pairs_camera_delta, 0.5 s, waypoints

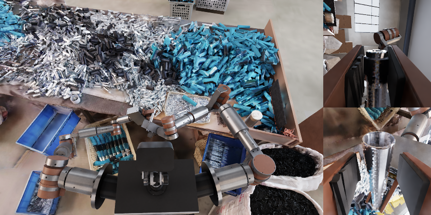R -70 113 1102, -41 -5 91, -81 -44 -39, 34. L -54 30 1160, 91 -23 -33, -41 -53 -74, 17. Camera 1222, 0 -51 -86

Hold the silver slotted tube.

R: position x=+30 y=+8 z=-22 rotation rx=-2.0 ry=-0.2 rz=-4.9 grip=+16 | L: grip=-17
